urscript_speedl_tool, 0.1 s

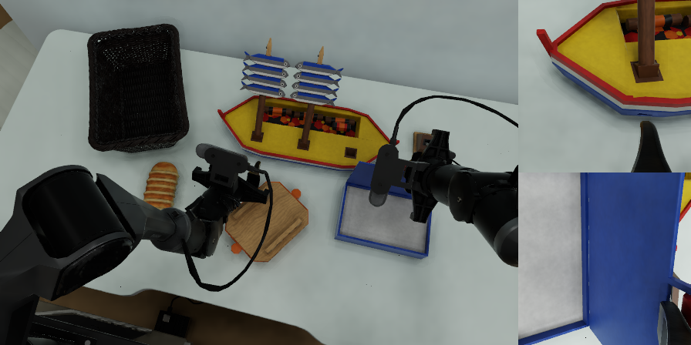R 266 647 258, 6 87 49, 19 -49 85, 15. L -29 727 302, 32 53 78, 94 -6 -34, 45. Camera 823, 0 93 37, 100 0 0

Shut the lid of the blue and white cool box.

speedl(in_tool([0.001, -0.090, -0.022, -0.20, 0.03, 0.00]), a=5) # right
rq_move(217) # right
speedl(in_tool([-0.047, 0.001, -0.090, -0.17, -0.38, -0.04]), a=5) # left
rq_move(138) # left
